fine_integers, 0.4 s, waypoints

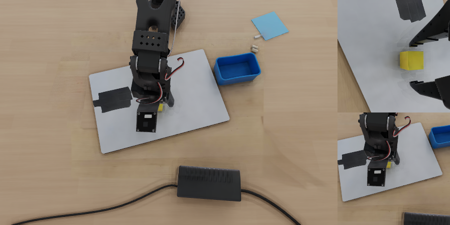R 243 -18 30, 2 -2 -100, -11 -99 2, 44. Camera 399 4 444, -31 1 -95, 0 100 1
24292,-1843,3020,31156,-1669,322,4413

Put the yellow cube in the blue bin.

24296,-1454,2885,31166,-1525,269,968
